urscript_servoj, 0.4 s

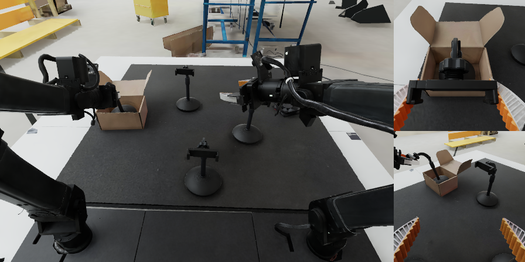R joints 21 66 41 2 -32 -12, 321 -95 264, 60 73 -32, 77 -64 -1, 89. L joints 6 74 37 11 0 1, 395 315 198, 89 7 -45, 7 -100 -1, 73. Camera -207 -4 561, 76 2 -65, 2 -100 0
servoj([0.3595, 1.1498, 0.7151, 0.0356, -0.5646, -0.2122]) # right
rq_move(3) # right
servoj([0.1034, 1.2900, 0.6435, 0.1838, -0.0001, 0.0130]) # left
rq_move(49) # left

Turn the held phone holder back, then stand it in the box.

rq_move(0) # right
servoj([0.1008, 1.3416, 0.7058, 0.0919, -0.0048, 0.0165]) # left
rq_move(93) # left
